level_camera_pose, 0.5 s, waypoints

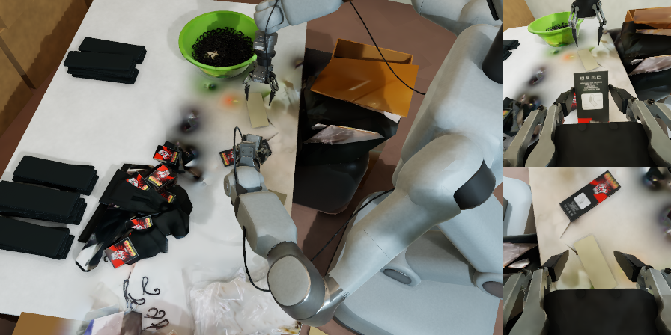R 36 1101 928, -10 91 -40, -97 1 26, 82. L 12 1063 713, 7 61 79, 99 3 -11, 62. Camera 1192, 1 86 51, 100 -1 0
R509775482490591460403501526082 L503766428507561579599503489062

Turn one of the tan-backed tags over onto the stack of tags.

R508787488499600497401499487083 L503774432512586550582520446057
